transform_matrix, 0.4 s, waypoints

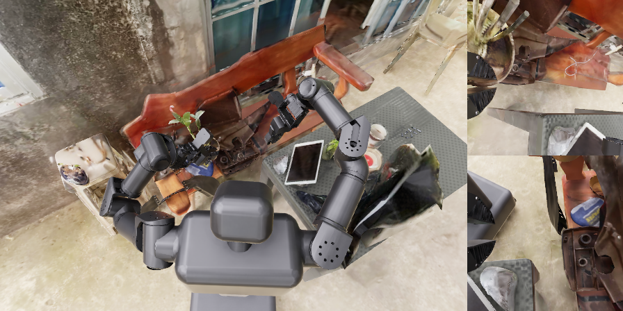R 489 -131 220, -8 29 -95, 45 -84 -30, 19. L 439 110 188, 50 -49 -72, -76 -65 -8, 9. Camera -151 22 1223, 49 0 -87, 3 -100 1
right matrix: 0.889 0.451 -0.079 0.489 0.453 -0.842 0.294 -0.131 0.066 -0.297 -0.953 0.220; gripper: 0.019
left matrix: 0.423 -0.756 0.499 0.439 -0.584 -0.649 -0.489 0.110 0.693 -0.085 -0.716 0.188; gripper: 0.009

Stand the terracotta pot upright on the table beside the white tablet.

right matrix: 0.887 0.454 -0.078 0.489 0.456 -0.842 0.288 -0.132 0.066 -0.291 -0.954 0.221; gripper: 0.018
left matrix: 0.379 -0.801 0.464 0.417 -0.606 -0.594 -0.529 0.009 0.699 -0.081 -0.710 0.167; gripper: 0.000
